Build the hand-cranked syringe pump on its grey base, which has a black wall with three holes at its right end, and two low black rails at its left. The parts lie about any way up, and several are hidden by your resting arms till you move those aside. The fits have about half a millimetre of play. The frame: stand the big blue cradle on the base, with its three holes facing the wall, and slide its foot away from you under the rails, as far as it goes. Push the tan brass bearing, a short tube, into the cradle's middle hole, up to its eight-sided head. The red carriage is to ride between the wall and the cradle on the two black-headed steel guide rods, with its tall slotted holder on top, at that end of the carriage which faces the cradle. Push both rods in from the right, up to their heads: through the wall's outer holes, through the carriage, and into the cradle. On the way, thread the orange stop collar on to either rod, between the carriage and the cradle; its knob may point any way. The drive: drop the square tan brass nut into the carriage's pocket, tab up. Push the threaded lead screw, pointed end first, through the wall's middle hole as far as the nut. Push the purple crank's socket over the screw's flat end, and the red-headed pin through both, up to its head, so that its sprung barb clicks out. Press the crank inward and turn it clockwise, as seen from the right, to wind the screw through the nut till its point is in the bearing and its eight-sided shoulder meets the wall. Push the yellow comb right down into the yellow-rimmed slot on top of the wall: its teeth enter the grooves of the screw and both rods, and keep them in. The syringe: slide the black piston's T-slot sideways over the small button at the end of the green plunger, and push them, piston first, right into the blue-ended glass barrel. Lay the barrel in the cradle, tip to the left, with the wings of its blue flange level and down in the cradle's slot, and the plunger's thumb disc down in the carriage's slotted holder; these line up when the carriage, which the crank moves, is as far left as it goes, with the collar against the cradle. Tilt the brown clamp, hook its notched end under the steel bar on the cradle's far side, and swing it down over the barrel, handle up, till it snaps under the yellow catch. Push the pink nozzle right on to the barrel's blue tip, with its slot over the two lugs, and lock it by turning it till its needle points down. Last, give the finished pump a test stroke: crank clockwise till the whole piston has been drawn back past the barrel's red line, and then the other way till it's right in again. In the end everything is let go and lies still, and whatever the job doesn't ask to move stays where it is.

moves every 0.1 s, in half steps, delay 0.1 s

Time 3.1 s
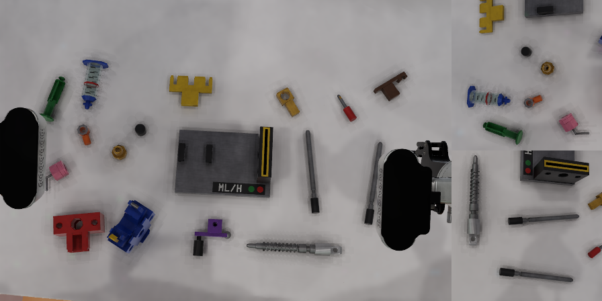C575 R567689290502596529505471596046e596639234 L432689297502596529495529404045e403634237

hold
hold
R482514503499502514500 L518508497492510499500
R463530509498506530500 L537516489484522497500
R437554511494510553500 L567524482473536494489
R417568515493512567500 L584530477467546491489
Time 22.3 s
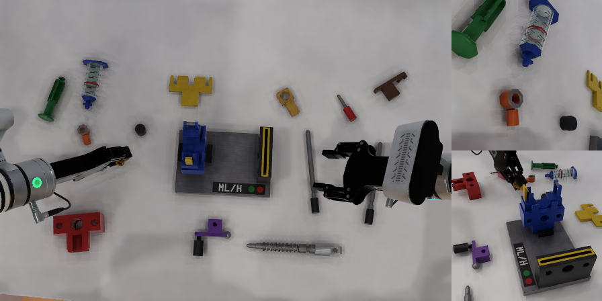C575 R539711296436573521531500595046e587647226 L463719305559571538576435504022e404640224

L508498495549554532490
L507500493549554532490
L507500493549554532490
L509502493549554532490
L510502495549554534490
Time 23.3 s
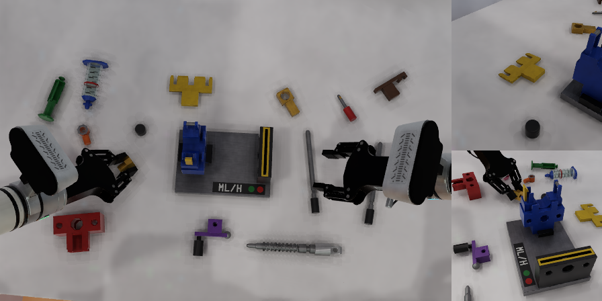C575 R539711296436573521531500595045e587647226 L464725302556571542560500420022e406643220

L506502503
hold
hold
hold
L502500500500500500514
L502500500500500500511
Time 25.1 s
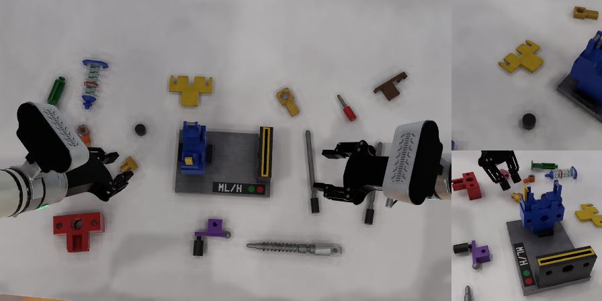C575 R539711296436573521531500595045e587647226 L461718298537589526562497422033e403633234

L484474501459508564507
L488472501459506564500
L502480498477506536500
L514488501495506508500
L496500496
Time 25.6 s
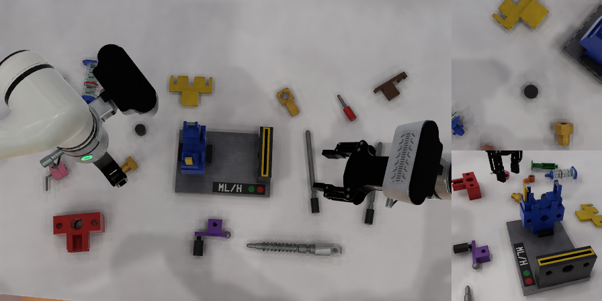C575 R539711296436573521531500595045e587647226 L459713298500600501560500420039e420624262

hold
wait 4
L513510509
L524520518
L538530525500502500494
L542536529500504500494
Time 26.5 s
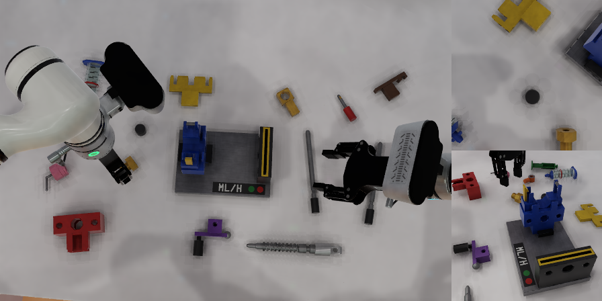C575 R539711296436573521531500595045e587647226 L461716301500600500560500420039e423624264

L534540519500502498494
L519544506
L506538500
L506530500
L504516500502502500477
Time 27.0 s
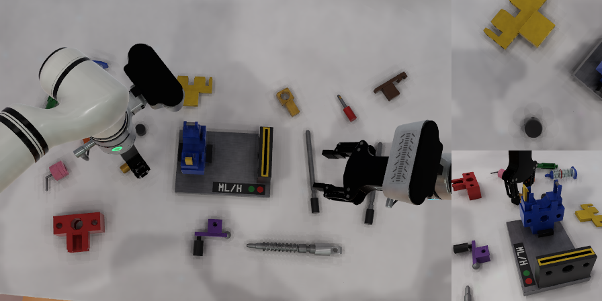C575 R539711296436573521531500595045e587647226 L466726304500600499559499419033e432627265

L502506500502502500477
L500502500500500500485
L498502500500498500488
L498502500500500500488
L498502500500500500488
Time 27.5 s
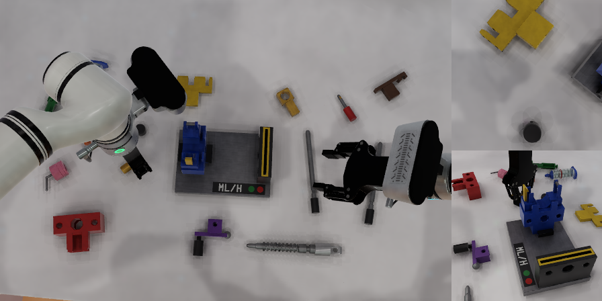C575 R539711296436573521531500595045e587647226 L466727304500600500558500419022e432627265

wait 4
L500478500
L500452500
L510418503502504500490
L521394506504510500490
L529378508506512500490
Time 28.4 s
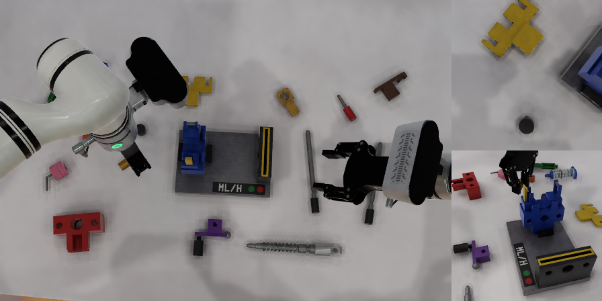C575 R539711296436573521531500595045e587647226 L468715303500600500556500417022e430623267

L527374506506512502490
L547384506510524501490
L565394507514536501490
L585430505518546503490
L593464506520552504490
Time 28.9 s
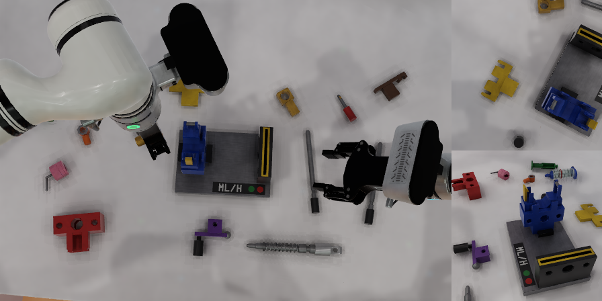C575 R539711296436573521531500595045e587647226 L483685305501599511533510406022e434611273

L595518502519550506490
L591554503519546506490
L568592498512534505490
L554610498508522503490
L534608497504512504490
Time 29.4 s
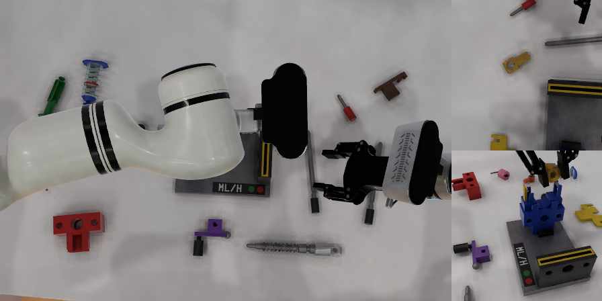C575 R539711296436573521531500595045e587647226 L500698306501597524499524403022e447613273

L530598494504510500490
L508576497502506500490
L490556497
L490528501
L498510498
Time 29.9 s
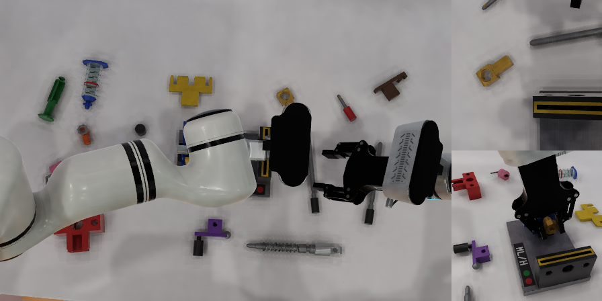C575 R539711296436573521531500595045e587647226 L502718306501597526493526404022e452623269

hold
hold
hold
L498500500500500498504
L494500498
L488500501500500498507
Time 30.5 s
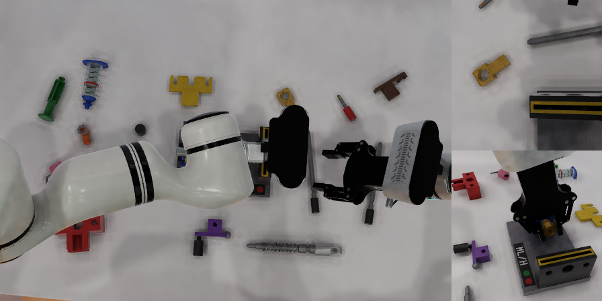C575 R539711296436573521531500595045e587647226 L502718305503597525493526404022e451623268

L484500501
L488500503
L490500503
L488500501
L486500501
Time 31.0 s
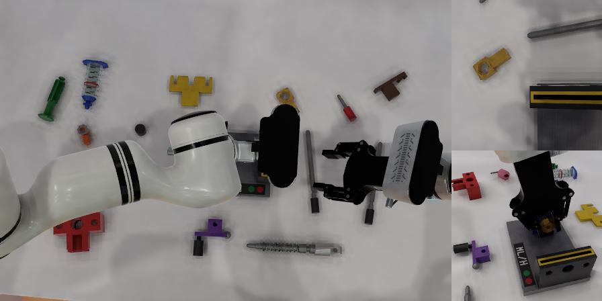C575 R539711296436573521531500595045e587647226 L500718305504597525493526404022e448623268

L484500501
L482500501
L486500501
L492500501
L496500500e496490504
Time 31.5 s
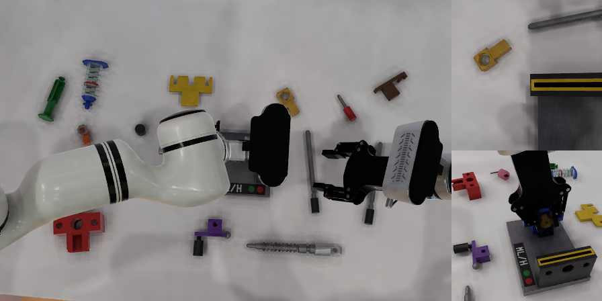C575 R539711296436573521531500595045e587647226 L498718306503597525494526404022e446623269

Le496490504
hold
hold
hold
L498500500500500500514
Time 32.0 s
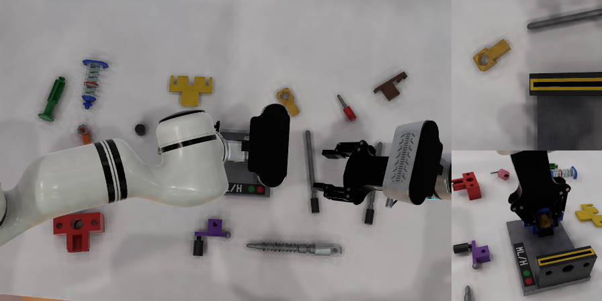C575 R539711296436573521531500595045e587647226 L498718306503597525493526404022e446622269

L498500500500500500509
L502500500500500500505
hold
hold
hold
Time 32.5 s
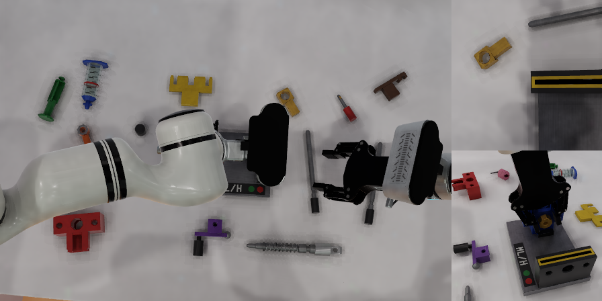C575 R539711296436573521531500595045e587647226 L497718306503597526493526404031e445621270

L513482493
L527462486
L517442485496502494500
L495432486491502493500
L461416489483498491500
L448400482477500488500
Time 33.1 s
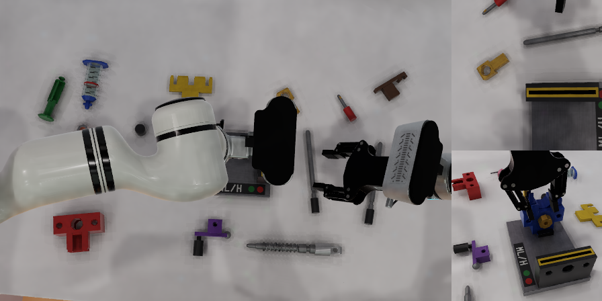C575 R539711296436573521531500595045e587647226 L498703301508598518493518402031e439615271

L426398484477498488500
L418406477477496490500
L399428468481494494500
L389446463484492495500
L376476458486490499505
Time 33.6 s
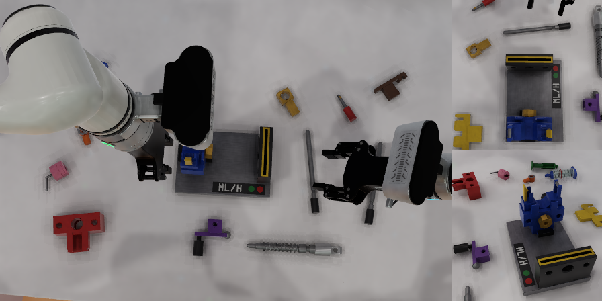C575 R539711296436573521531500595045e587647226 L477682293516599499496500400031e417605268

L378492460490490501505
L380518458494490504509
L384536459497490506506
L397564464501492510509
L409584471503492512506
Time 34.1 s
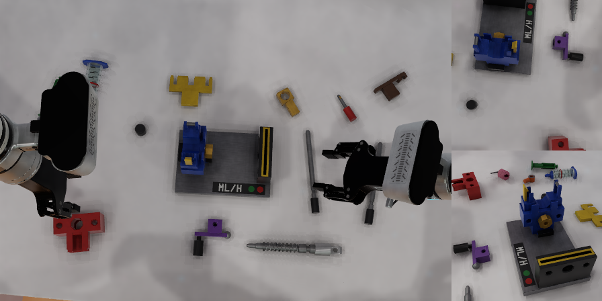C575 R539711296436573521531500595045e587647226 L448689283512599496505495400042e398605254

L429598472503496514500
L442602477505496514500
L462582483505498510500
L471562486505498508500
L488530497
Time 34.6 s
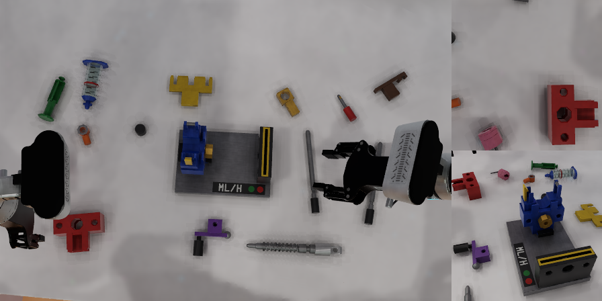C575 R539711296436573521531500595045e587647226 L433710278500600500508500400045e393613245

L498510498
L504500504
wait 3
L516516503500502500496
L530534504
L530550504500500500494
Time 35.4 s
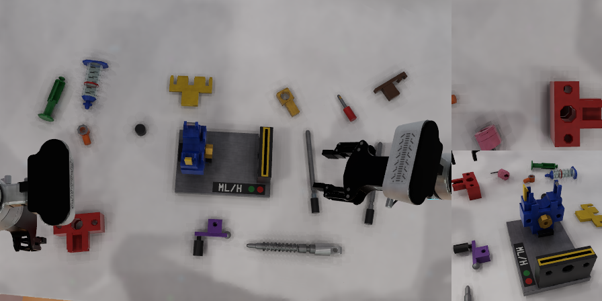C575 R539711296436573521531500595045e587647226 L435715277500600500508500400042e395617245

L522558502
L512548499
L506536500
L500520500500502500476
L500506498500500500476
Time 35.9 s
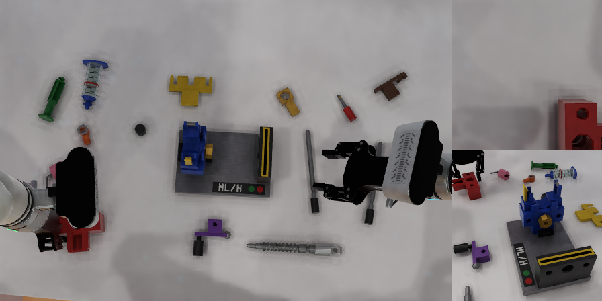C575 R539711296436573521531500595045e587647226 L438725278500600500508500400031e399623246

L500502498500500500485
L500502498500500500488
L500500498500500500488
L500500498500500500488
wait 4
L500480498
L502460500500502500490
L521464506500518500490
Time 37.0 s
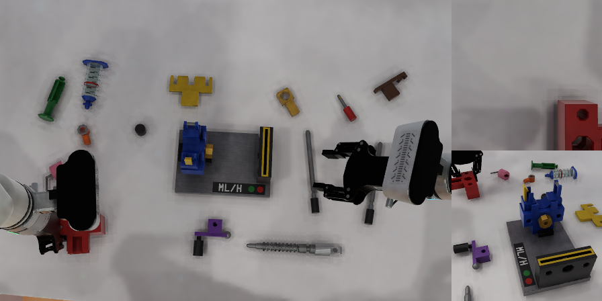C575 R539711296436573521531500595045e587647226 L439722277500600500507500400028e401623248

L543476509500532500490
L581486505500556500490
L605492505500572500490
L603494508502568498490
L585494507502558500490
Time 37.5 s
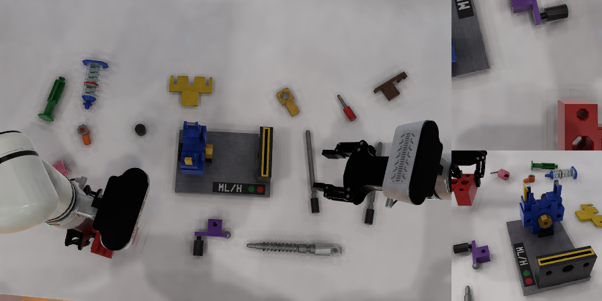C575 R539711296436573521531500595045e587647226 L457719278501600500460500408028e409622256

L550512504500534500490
L528530504500516500490
L506532502500506502490
L508526501
L502514502
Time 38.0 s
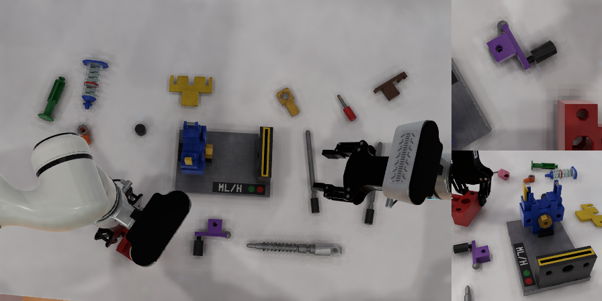C575 R539711296436573521531500595045e587647226 L464724279500600500445500416028e417624261

L500504500
hold
hold
L500500502500500500514
L500500502500500500511
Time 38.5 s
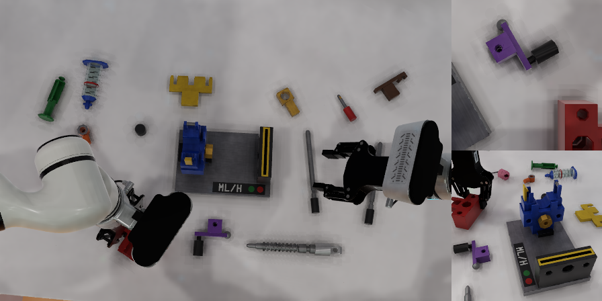C575 R539711296436573521531500595045e587647226 L464725279500600500445500416029e417625261

L500500502500500500508
hold
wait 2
L502476500
L500452500
L474448500504494498500
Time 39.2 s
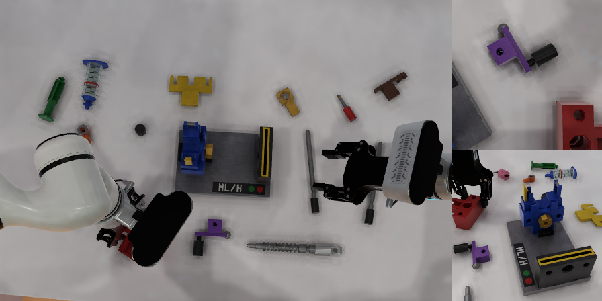C575 R539711296436573521531500595045e587647226 L465720278501600500445500417038e414623259

L450458498506488498500
L409462493508476495500
L389460491511470493500
L372464484513458491500
L380466482515450485500
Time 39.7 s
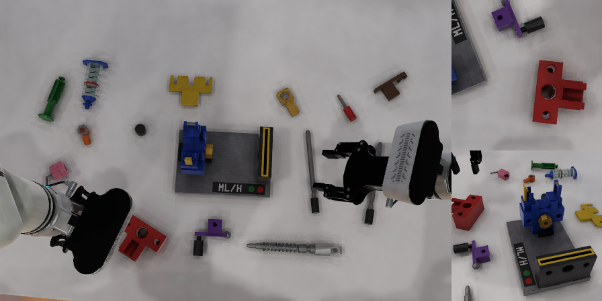C575 R539711296436573521531500595045e587647226 L449710277507599508461510409038e398614248

L401476472518436476500
L427486464519424468500
L456496453517424460505
L472502454514426457505
L500510454510428449508
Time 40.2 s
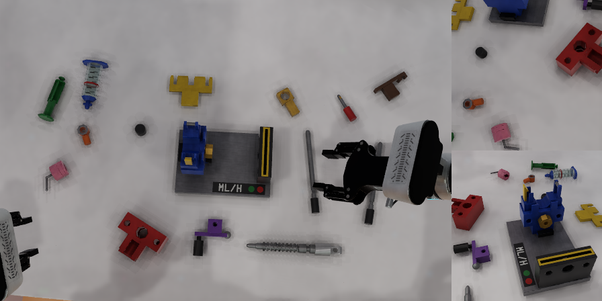C575 R539711296436573521531500595045e587647226 L432705270524590536531528409041e384606205

L516518457510428445506
L549528458506440449508
L573536460502452456505e547550434
L596540470503466466500
L604544473502476474500
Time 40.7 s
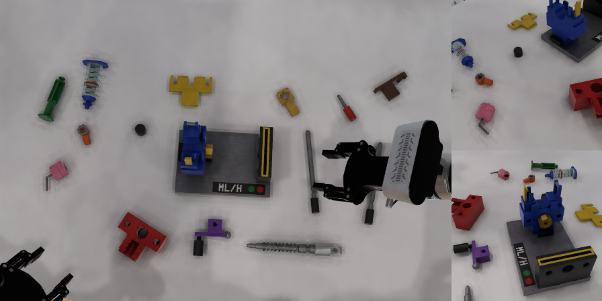C575 R539711296436573521531500595045e587647226 L444713260536575555577509437050e394613181

L593536480500482478500
L571528486501486482500
L536512495501492492500
L512502497
hold
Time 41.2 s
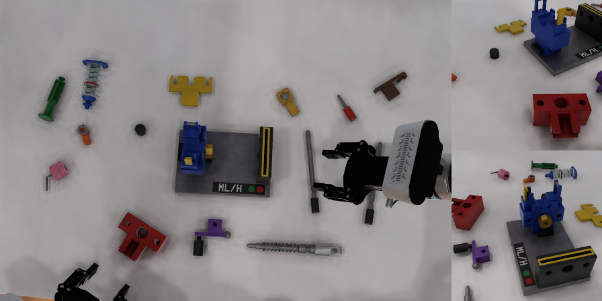C575 R539711296436573521531500595045e587647226 L459719258539571559584500445050e406625174

hold
hold
L511496513
L523490530
L534486543500500498494
L536488547500498498494
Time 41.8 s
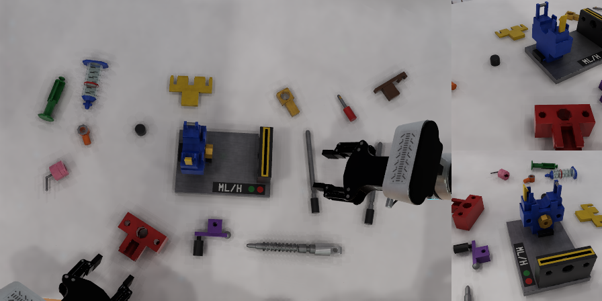C575 R539711296436573521531500595045e587647226 L462717263539571559583500445049e411629173

L529508538500498498494
L522528526
L511534515
L509524513
L507512507502500500476
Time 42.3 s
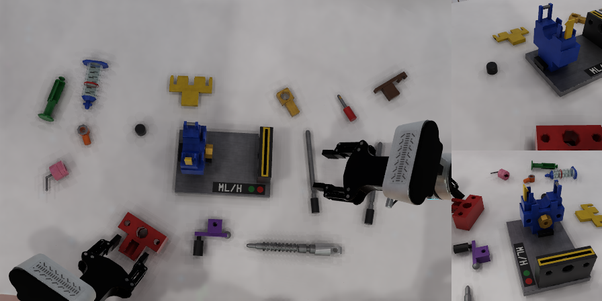C575 R539711296436573521531500595045e587647226 L466722269538571559584500446044e418636175

L506504502500500500476
L504500500500500500485
L502500498500500500488e492498503
L500500500500500500488e490498505
L500500500500502500488
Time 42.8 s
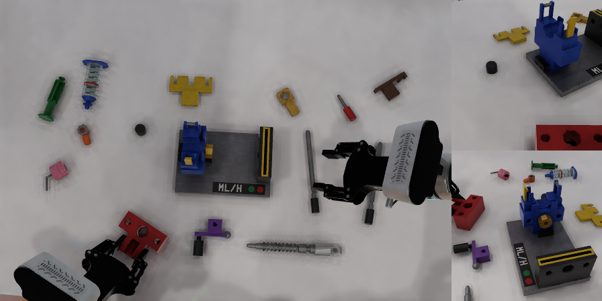C575 R539711296436573521531500595045e587647226 L467723270538571560584500446033e418637176

hold
hold
hold
hold
hold
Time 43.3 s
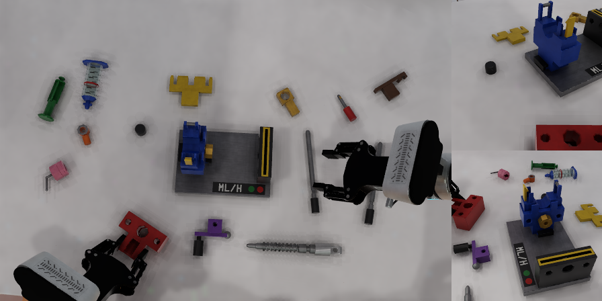C575 R539711296436573521531500595045e587647226 L467723269539571559584500446033e417637177

hold
hold
L502476500
L502452500
L513422515487488485490
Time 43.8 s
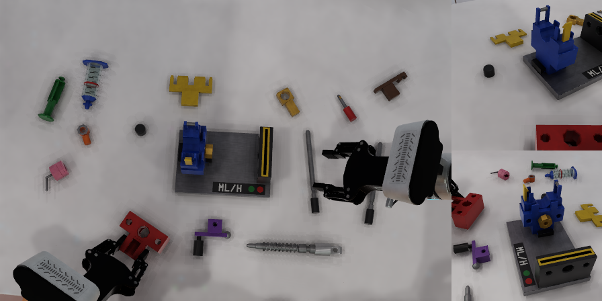C575 R539711296436573521531500595045e587647226 L468717270539570560584500445033e419638177

L528406524472478472490
L543396537463470463490
L549404538456466457490e506562592
L556424544452462456490e489562631
L558444543448464456490
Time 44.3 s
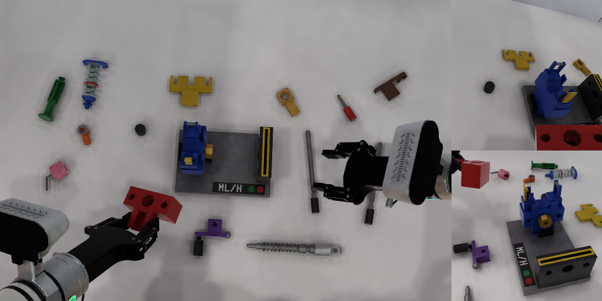C575 R539711296436573521531500595045e587647226 L476695278548575546588455483033e424646190

L560460541444462458490
L561466539441460461490e500516641
L559476537439460463490e493496631
L550482542439462469490
L549490538436460473490
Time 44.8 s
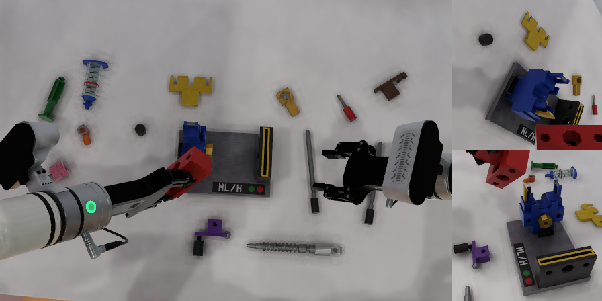C575 R539711296436573521531500595045e587647226 L489689289560576525560437549033e425651223

L555492536434460473490e516476597
L557502535432460478490e512468591
L550510546432458483490
L558532549433460485490
L566552549435462487490
